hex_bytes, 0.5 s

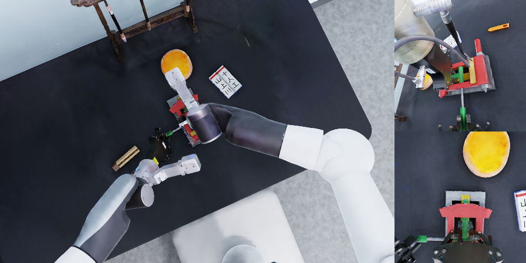R -23 1233 206, -16 95 28, 87 0 49, 11. L -95 1230 127, 26 70 67, 40 55 -73, 10. Camera 1274, 0 99 12, 100 0 0

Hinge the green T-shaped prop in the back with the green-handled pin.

800800800800800800FFF8E68008A0800800800FFF
